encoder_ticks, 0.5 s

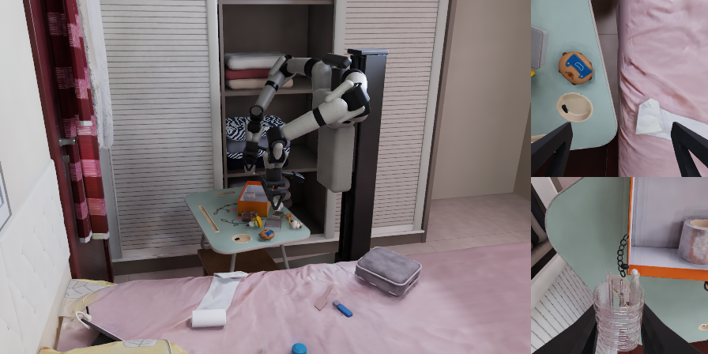R joints -82 76 -107 -115 -43 -16 -48, 270 -287 138, 7 -14 -99, 46 88 -9, 32. L joints -80 59 -89 -96 -56 -55 -32, 356 238 183, 1 0 -100, 14 99 0, 79. Camera 927 1695 851, -33 -88 -34, -94 35 0
1119,2918,828,736,1556,1872,1500,32,1139,2717,1033,960,1409,1422,1687,79

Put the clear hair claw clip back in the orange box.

1211,2884,851,665,1546,2009,1445,0,1139,2717,1033,960,1409,1422,1687,80
